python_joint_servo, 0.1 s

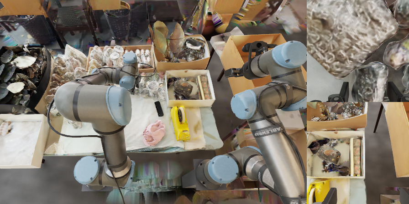R joints -72 -54 -112 -79 82 14, 371 -366 407, 46 -1 -89, 2 -100 2, 88. L joints -94 -111 -110 -50 89 -67, 530 129 34, 0 0 -100, 89 -45 0, 58. Camera -108 22 1032, 48 -2 -88, -1 -100 1
right.servo_j([-1.263, -0.945, -1.954, -1.378, 1.439, 0.248])
right.gripper.move(0.088)
left.servo_j([-1.644, -1.931, -1.926, -0.878, 1.554, -1.177])
left.gripper.move(0.058)

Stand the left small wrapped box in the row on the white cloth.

left.servo_j([-1.644, -1.923, -1.922, -0.890, 1.554, -1.177])
left.gripper.move(0.016)
